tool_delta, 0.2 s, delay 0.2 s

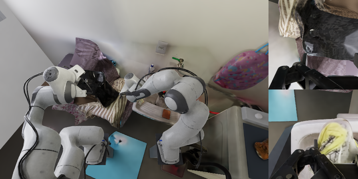R 46 1043 516, 19 98 -5, 37 -2 93, 54. L -342 725 482, 2 89 46, -100 2 0, 87. Camera 1106, 2 86 51, 100 -3 0

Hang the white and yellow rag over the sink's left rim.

R510495504503500503460
